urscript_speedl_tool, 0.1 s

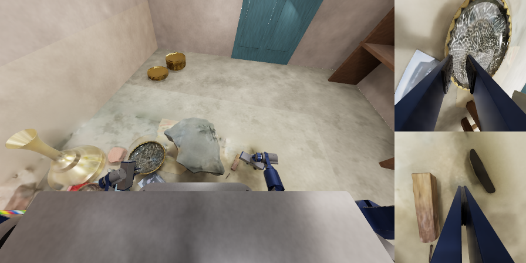R 390 915 381, 20 94 29, 83 0 -56, 0. L -401 868 302, 3 88 48, 9 -48 87, 21. Base. Camera 973, 1 81 59, 100 -1 0

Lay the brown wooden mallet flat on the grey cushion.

speedl(in_tool([-0.022, -0.031, -0.011, 0.05, -0.03, 0.01]), a=5) # right
rq_move(136) # right
speedl(in_tool([0.000, 0.000, 0.000, 0.00, 0.00, 0.00]), a=5) # left
rq_move(196) # left
set_base([0.000, 0.000, 0.00])
